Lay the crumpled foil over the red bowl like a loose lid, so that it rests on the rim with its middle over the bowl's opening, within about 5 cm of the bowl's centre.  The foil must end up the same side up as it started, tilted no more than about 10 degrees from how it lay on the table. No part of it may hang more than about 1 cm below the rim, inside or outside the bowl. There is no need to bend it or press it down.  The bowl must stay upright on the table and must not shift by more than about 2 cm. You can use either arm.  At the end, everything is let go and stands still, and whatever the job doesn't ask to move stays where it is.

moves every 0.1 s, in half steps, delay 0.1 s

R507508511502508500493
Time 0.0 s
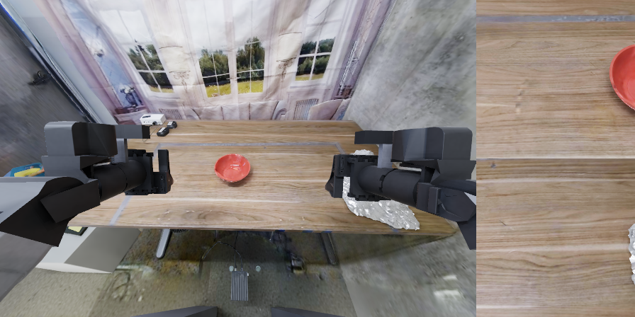C547 R571589306506569572600499493073 L441587308501564577600502498073

R516516519504514500493
R529534533504526500500
R539558535498534500500
R549586538494542500500
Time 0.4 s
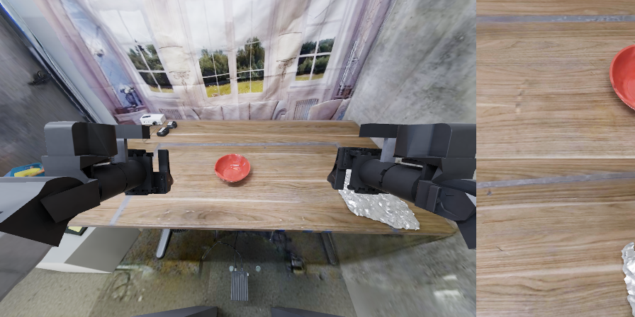C547 R572585311510561579599500487067 L441587308501564577600502498073

R555606537490548501500
R545590518488538501500
R547586518490540501500
R552582526494544502500
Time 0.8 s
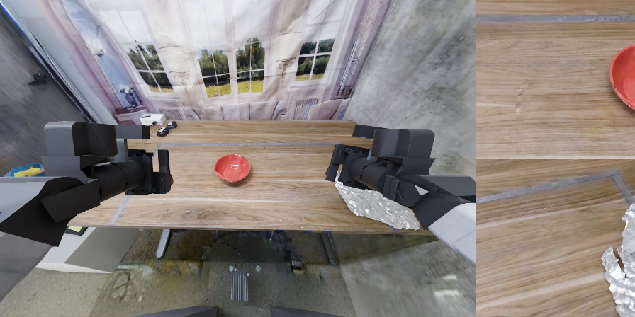C547 R577592319525558577595501469067 L441587308501564577600502498073

R543578518492536501500
R547588514490538501500
R552586524494542502500
R543576516492534501500
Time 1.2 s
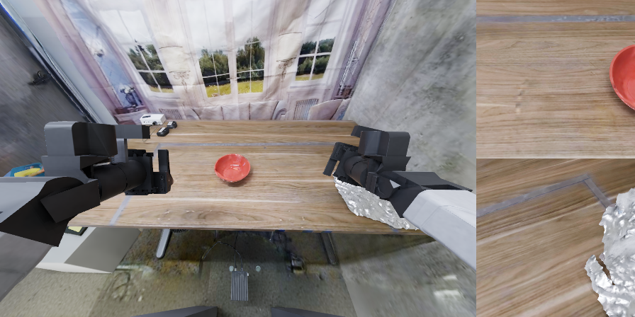C547 R582597324536556575589503455067 L441587308501564577600502498073

R547584516492538501500
R550572528500542500500
R543560520498534500500
R546562522496538500500
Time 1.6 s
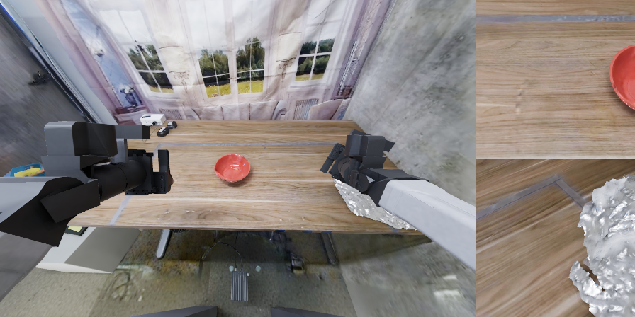C547 R588607331549555568579504439067 L441587308501564577600502498073

R548546532504538498500
R543540534506534498500
R540544523502532500500
R539540519500530500500
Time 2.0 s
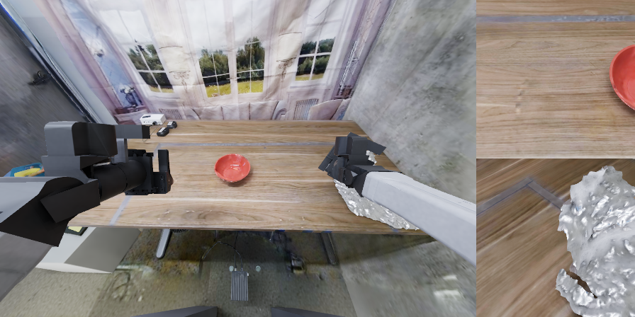C547 R592612336559553560569505428067 L441587308501564577600502498073

R534536521502528500500
R531536517502524500500
R525532508500518500500
R524530506498516500500
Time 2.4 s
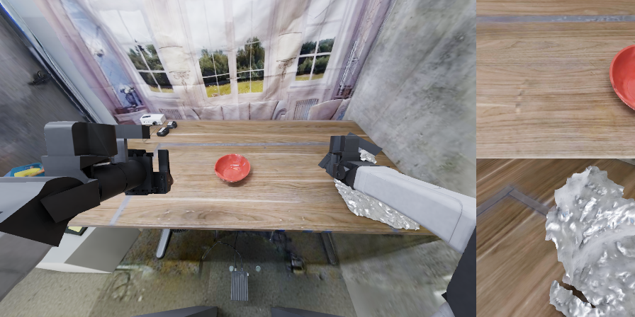C547 R595615339565552555561507421067 L441587308501564577600502498073

R521528508498516500500
R521530510498514500500
R522536506496514500500
R522538504496514500500
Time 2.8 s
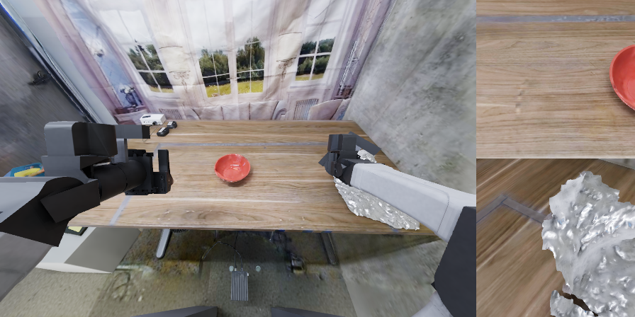C547 R597616341568550553556509418067 L441587308501564577600502498073

R520536502496514500500
R516532499494510500500
R514528497494508500500
R512526495494506500500
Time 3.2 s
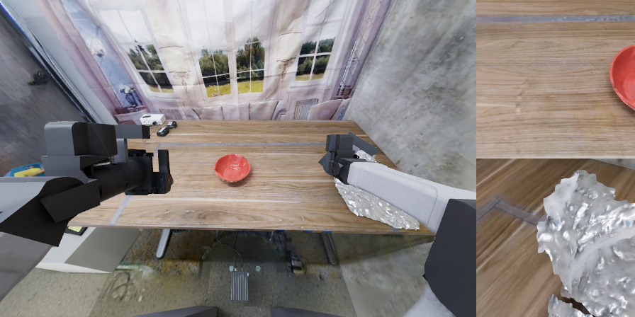C547 R598617343571550550553510416067 L441587308501564577600502498073

R511528493492504499500
R511530493492504499500
R511530493492504499500
R509526493494504500500
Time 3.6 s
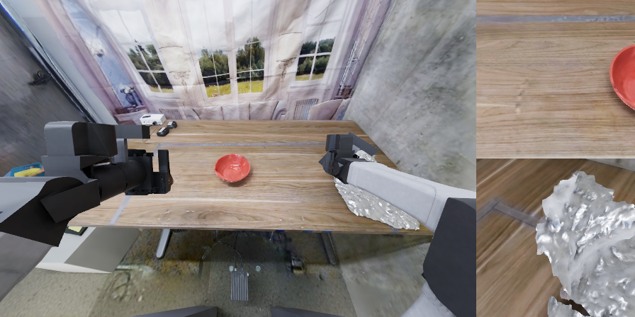C547 R598618343571550549552509415067 L441587308501564577600502498073

R504516494
R502506496
R500504496
R500504498
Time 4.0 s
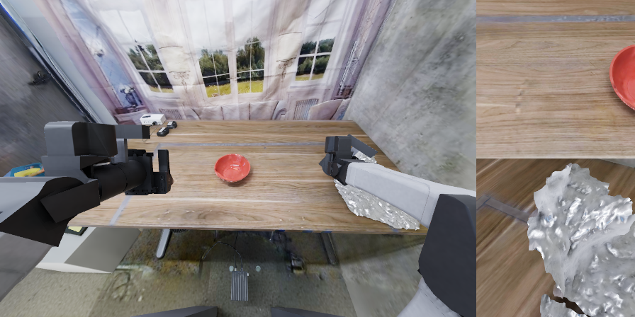C547 R599620342572550547551508414067 L441587308501564577600502498073

R500504498
R498504498
R500504498
R500504498
R500504498
R500504498
R500504498
R500504498
R515514507
R531526517
R548536530
R549532538
R542518546502492502500
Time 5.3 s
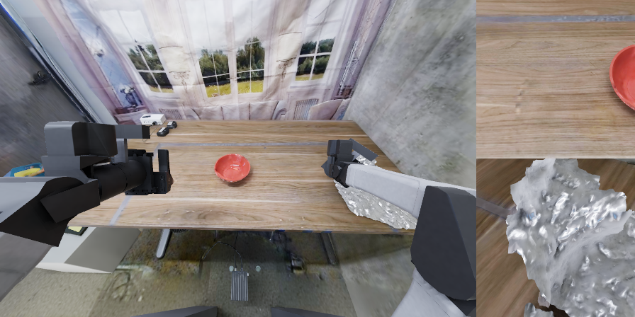C547 R606627343574551544548506412067 L441587308501564577600502498073

R521496540504492502500
R513490539506490500500
R511490539506490500500
R513496537504492500500
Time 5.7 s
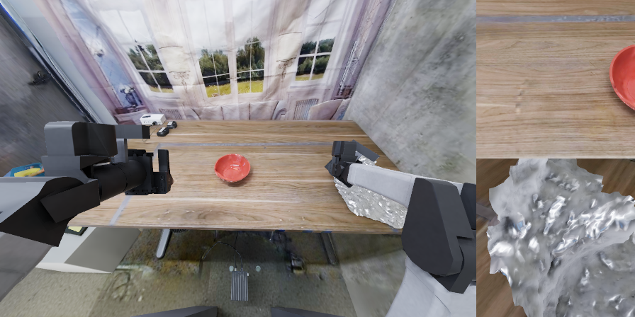C547 R611630346573552543548505412067 L441587308501564577600502498073

R515500531504494500500
R508494527506494500500
R504490528506492500500
R504488530506492500500
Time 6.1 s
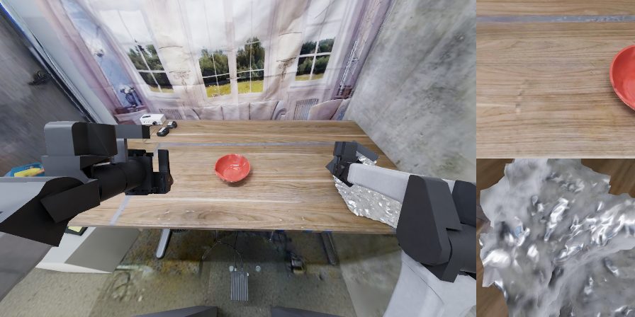C547 R614633348573553543548505412067 L441587308501564577600502498073

R508488531506492500500
R508490529506494500500
R508490527506494500500
R504488526506494498500
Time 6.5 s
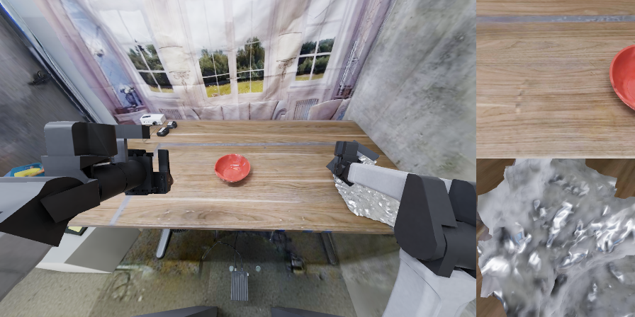C547 R616634350573553543548505413067 L441587308501564577600502498073

R500486524506494498495
R498484524506494500495
R498482522506494500493
R498482522506494500493
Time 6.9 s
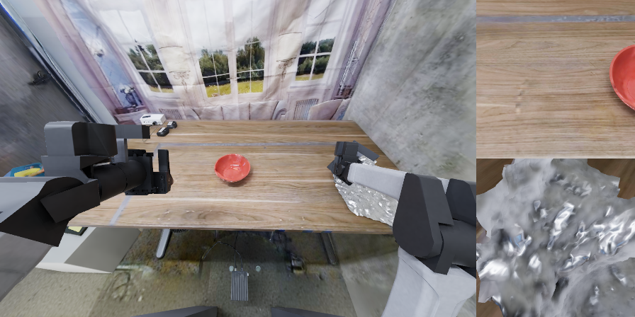C547 R616635350573553544548505413060 L441587308501564577600502498073

R496484520506494500493
R496482520506494500493
R497486516504494500493
R497490510502496498493
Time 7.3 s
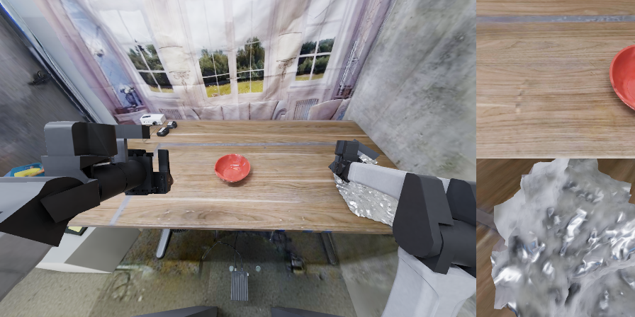C547 R616633352572552545550507413043 L441587308501564577600502498073

R500494506502498498493
R500498502500500500495
R498500500500500500493
R498500500500500500493
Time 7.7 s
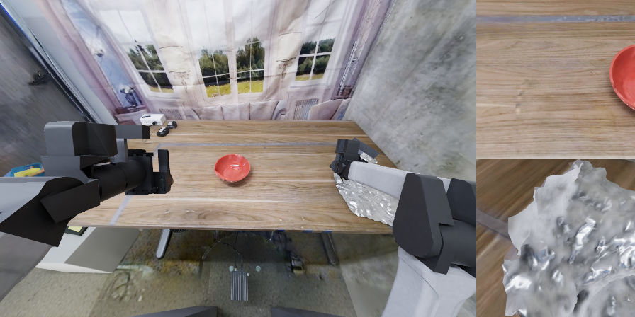C547 R616632353572551547551508414032 L441587308501564577600502498073

R498502498498500500493
R498502498498500500493
R500502498498500500493
R498502498500500500493
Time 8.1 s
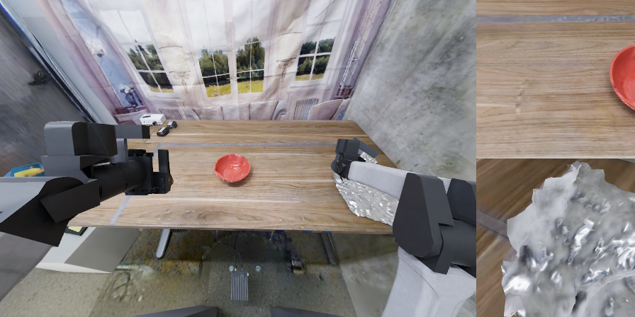C547 R616632353572551547551508414017 L441587308501564577600502498073

R498502498500500500495
R498502498500500500494
R500502498500500500495
R500502498500500500495
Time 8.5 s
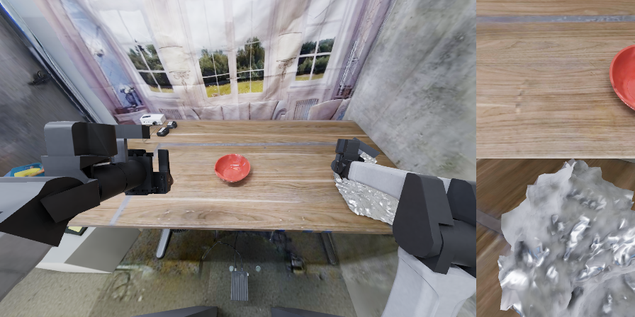C547 R616632353572551547551507414010 L441587308501564577600502498073

R498502498500500500495
R498502498500500500495
R500502498500500500495
R498502498500500500507
hold
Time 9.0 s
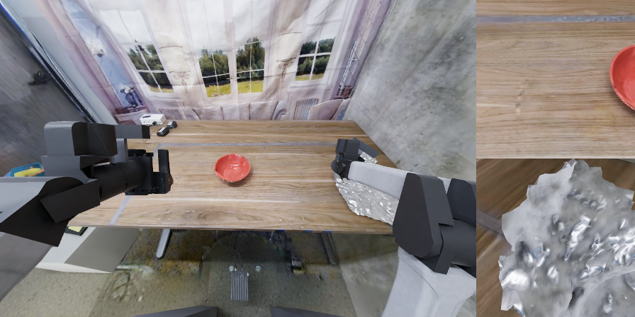C547 R616632353572551547551507414009 L441587308501564577600502498073

hold
R498504498
R498504498
R500504496
R500504496
R500504496
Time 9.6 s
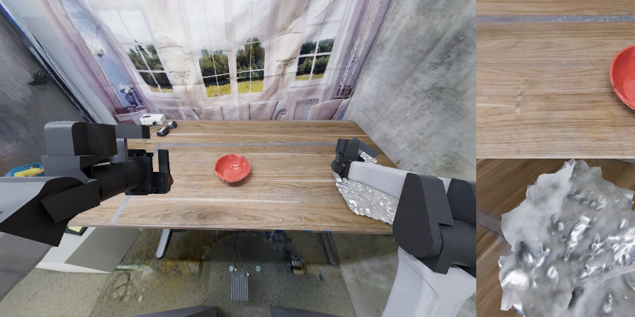C547 R616632353572551547551508414009 L441587308501564577600502498073

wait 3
R492482497
R486464497498496500500
R462442495500488500500
R438416497502478500500
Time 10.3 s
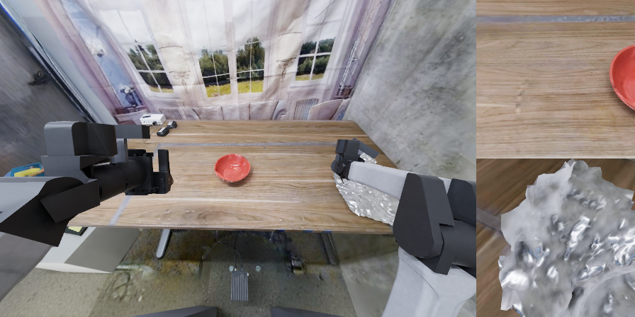C547 R616633352571553546551506414009 L441587308501564577600502498073

R416406501506470500500
R407402504510466499500
R408414500508466499500
R434438499506474498500
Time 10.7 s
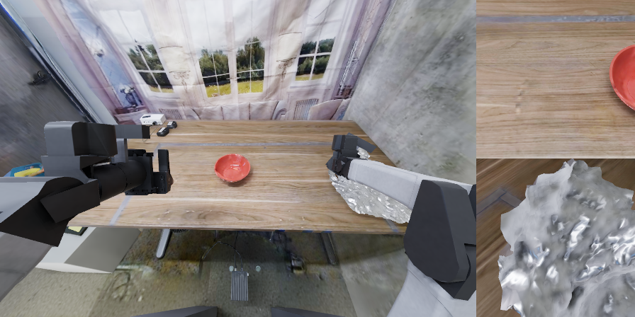C547 R604624351564553555562506422009 L441587308501564577600502498073

R434448497504474498500
R426448494504472500500
R414440495506468500500
R428438500508472499500
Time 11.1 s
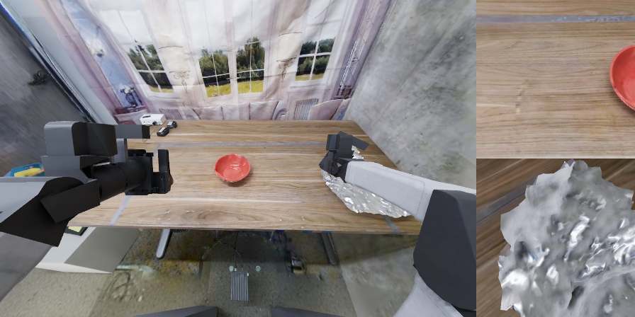C547 R594621350556554563572506430009 L441587308501564577600502498073

R426440498508472499500
R424448494506470498500
R414448491506466500500
R428450496506472500500
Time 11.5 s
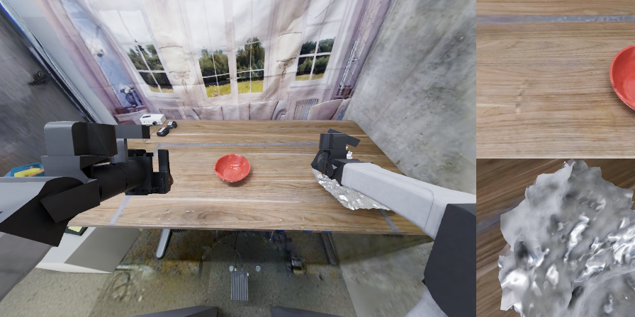C547 R582617349547553570581506441009 L441587308501564577600502498073

R426446496508472501500
R422448494506470498500
R411450489506466498500
R427454490506472500500
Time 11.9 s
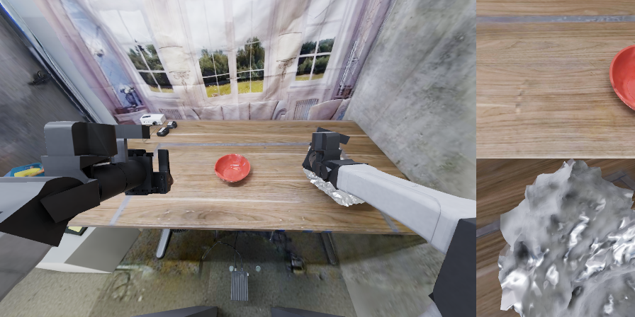C547 R571613349536553577588507454009 L441587308501564577600502498073

R427456490506472500500
R425456490506470500500
R415456487504468500500
R427456488504472500500
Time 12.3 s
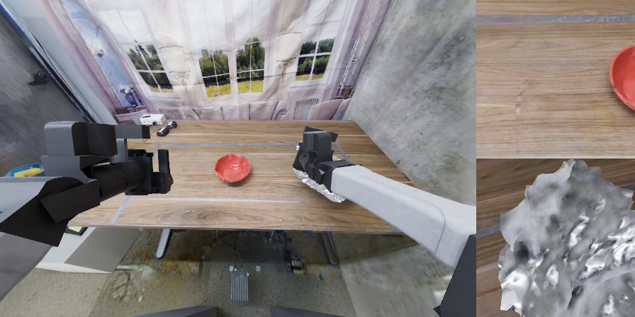C547 R559611348525553581594508467009 L441587308501564577600502498073

R425456488506472500500
R423450490508470501500
R411446489508466501500
R427448490508472501500
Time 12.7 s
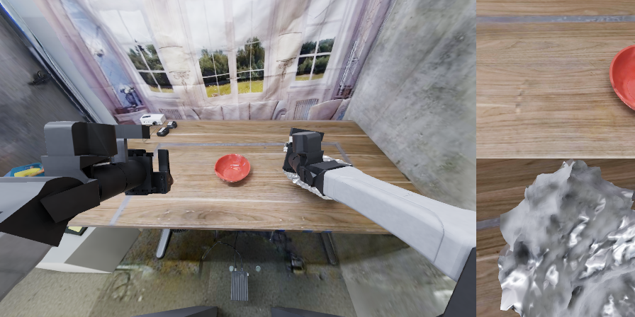C547 R547610347513554583598507480009 L441587308501564577600502498073

R426446492508472501500
R422440494510470501500
R408434496512466503500
R422432502512472503500
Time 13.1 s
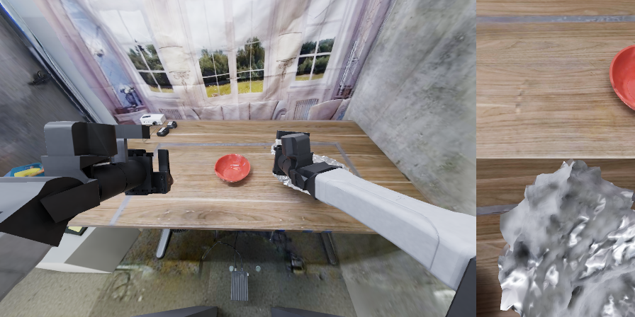C547 R536611344501555583600507495009 L441587308501564577600502498073

R419430503512472505500
R417434503512470505500
R406440500512466503500
R422450502510472503500
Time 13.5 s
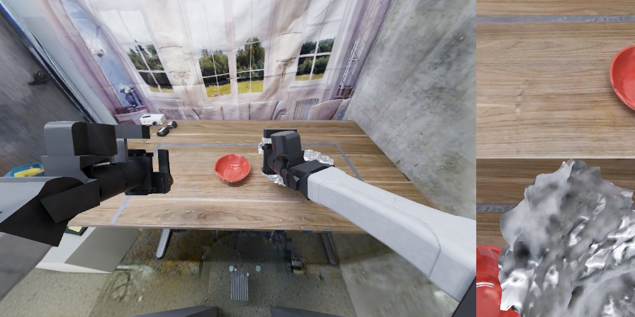C547 R524607343488553584599508509009 L441587308501564577600502498073

R420458501506470502500
R416466501504470500500
R404468500504466500500
R418470499506472500500
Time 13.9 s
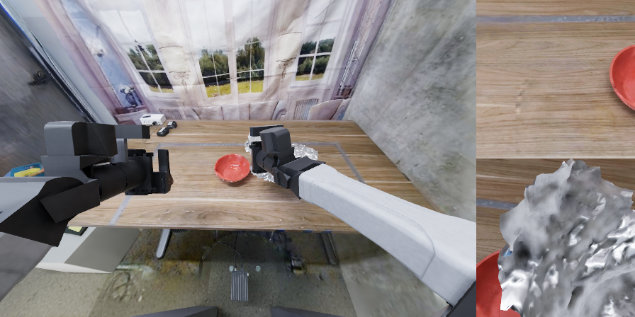C547 R514604343477552582597509521009 L441587308501564577600502498073

R418470499506470502500
R416470501506470502500
R406468500506466502500
R420470497504472500500
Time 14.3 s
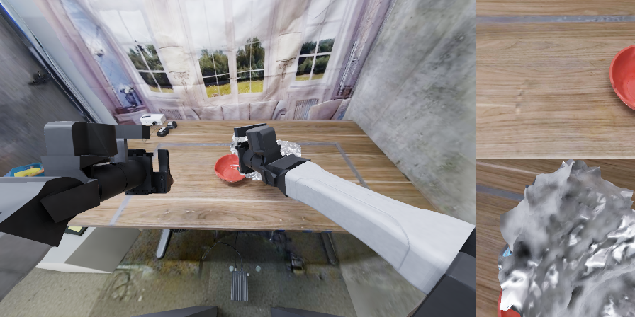C547 R500603342464552577592509537009 L441587308501564577600502498073

R420472495504472500500
R426470500506472502500
R426472500506474502500
R434474497506476502500
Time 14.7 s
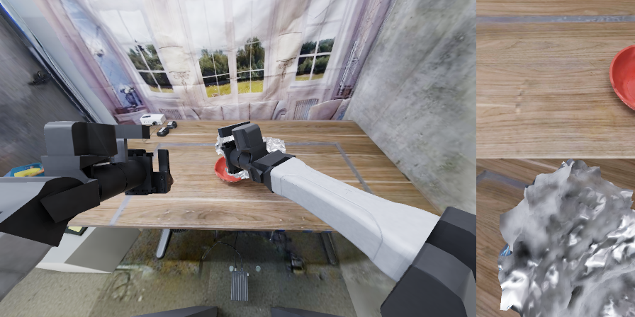C547 R489602341454552572587509549009 L441587308501564577600502498073

R450476500506482502500
R458476501506484502500
R464476503504486502500
R464476503504488502500
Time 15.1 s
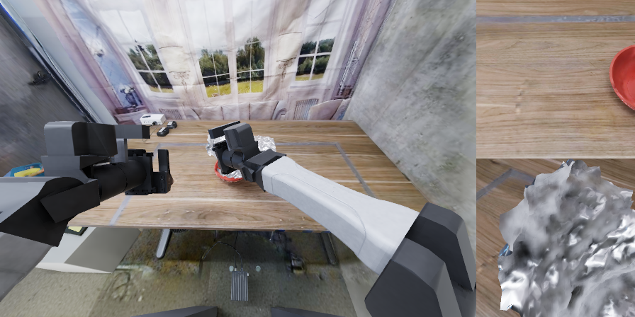C547 R482602340448552568582509556009 L441587308501564577600502498073

R464476503504488502500
R464478501506488502500
R466478501506488502500
R466478501506488500500
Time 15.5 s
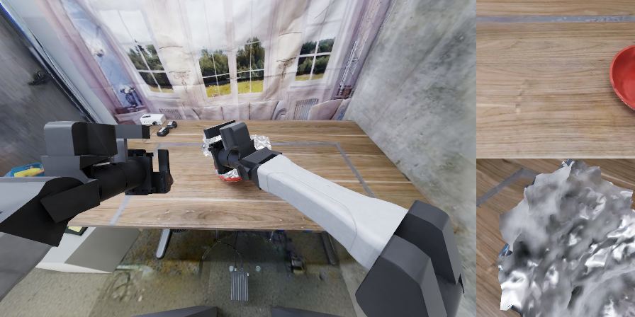C547 R479602340445552565580510560009 L441587308501564577600502498073

R468476503506490502500
R476476504504492502500
R482478505504494502500
R486478505504496502500
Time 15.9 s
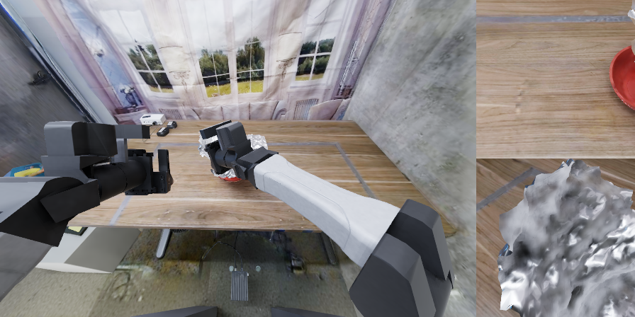C547 R476601340443552564578509562009 L441587308501564577600502498073

R486480505504496502500
R485480507506496502500
R488482505
R492490501
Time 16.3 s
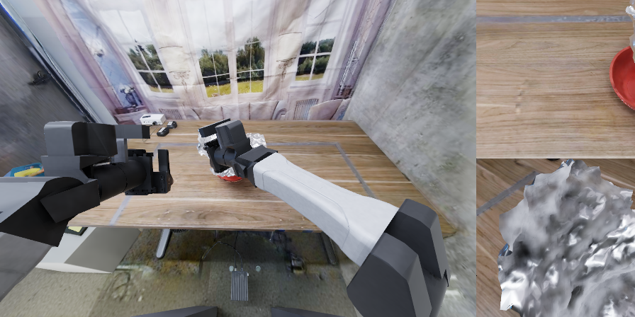C547 R475600340442551564577509563009 L441587308501564577600502498073

R496494502
hold
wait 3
R494518505
R485538509
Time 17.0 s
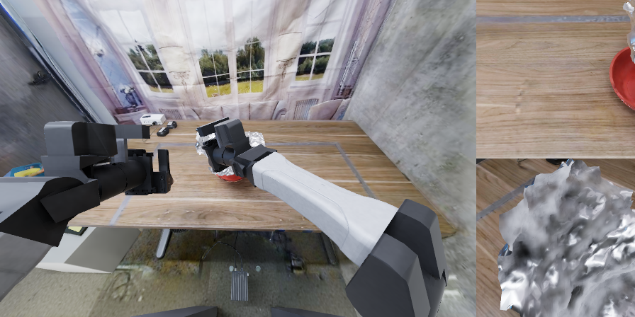C547 R474599340441550564576509564009 L441587308501564577600502498073

R483562511496500500500
R486578505492500497500
R490578501492502495500
R494564498492502497500
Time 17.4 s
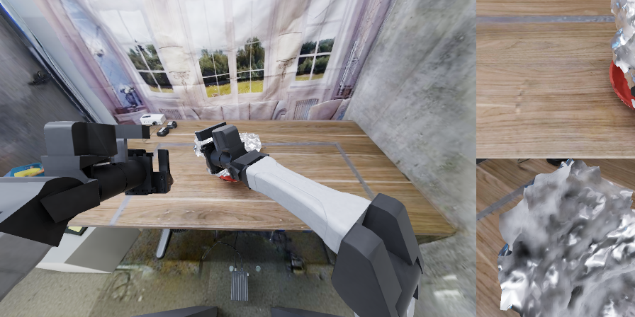C547 R471605343440548564576509565009 L441587308501564577600502498073

R499558492492502497500
R505556490492502497500
R509560489492502495500
R509564487490502495500
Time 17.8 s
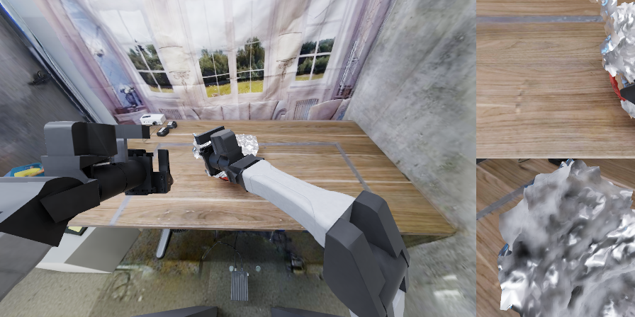C547 R469608344439546564575508565009 L441587308501564577600502498073

R509564487490502495500
R509562487490502495500
R509558487490502495500
R511556485490502495500
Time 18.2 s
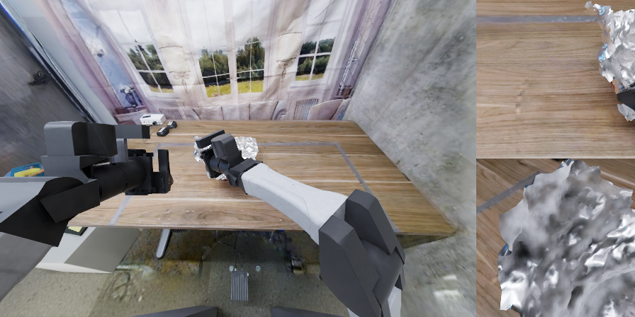C547 R469612345439546564575509565009 L441587308501564577600502498073

R511550485490502495500
R511546485490502495500
R511542487490502495500
R511540487490502495500
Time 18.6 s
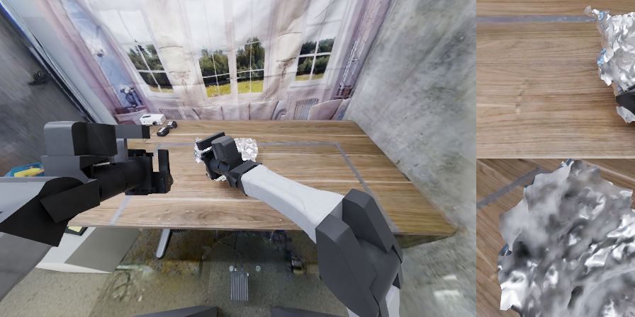C547 R469614345439547564575509565009 L441587308501564577600502498073

R511540487490502495500
R511540487490502495500
R509534489492502495500
R505520492494502498500
R502508496
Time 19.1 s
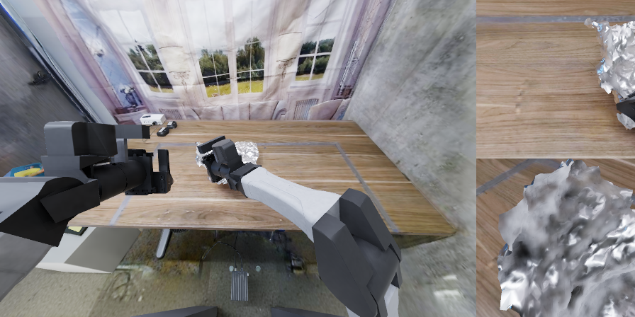C547 R470618343440550563575509565009 L441587308501564577600502498073

hold
R502500498500502500540
R502500498500502500540
R502498500500502500540
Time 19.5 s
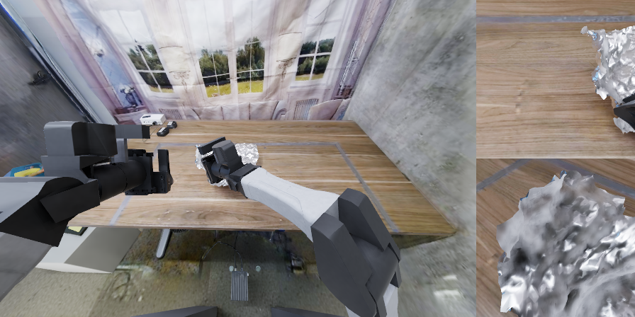C547 R470619343440551562576510565032 L441587308501564577600502498073

R500492502502500500523
R500492502502500500508
R500492502
R500492502
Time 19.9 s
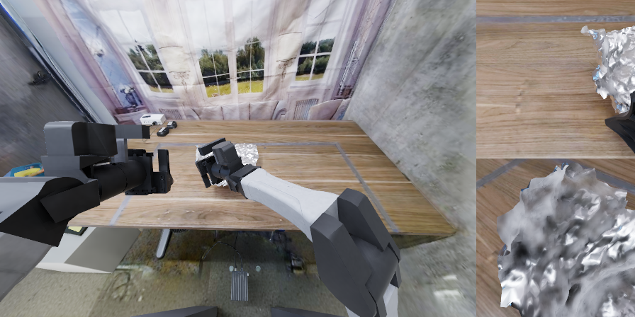C547 R470620342441551562576510564065 L441587308501564577600502498073

R500492502
R500492502
R502490500
R504488498
R506484495
R511480491
R517474485
R522462482
R526442478506500504500
R530428478508500505500
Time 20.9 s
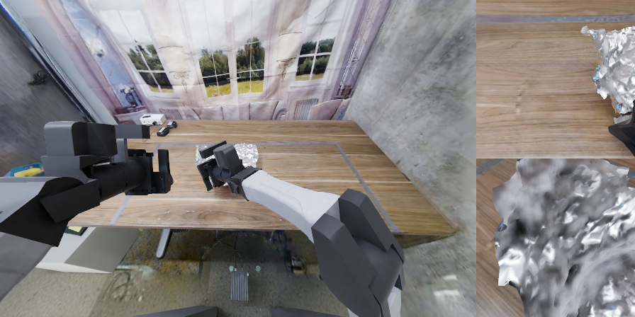C547 R472622340442554560576510564065 L441587308501564577600502498073

R536420473508502505500
R541418467508500505500
R545424464506500504500
R547428466506500502500
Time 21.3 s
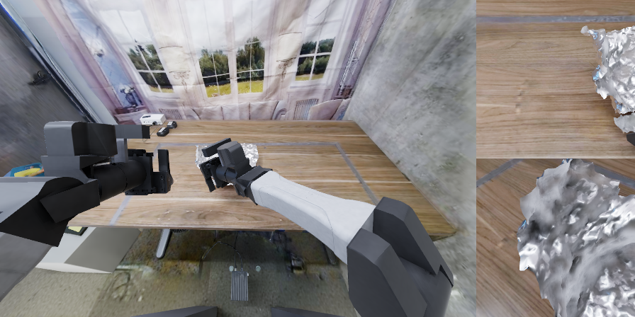C547 R476614334441553561576510564065 L441587308501564577600502498073

R536446479
R525462492
R518478499
R516486499
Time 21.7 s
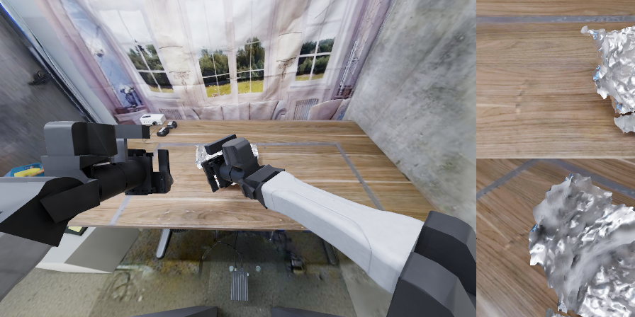C547 R479608331441551562576510564065 L441587308501564577600502498073

R516484501
R512480501
R506480500
R500486498
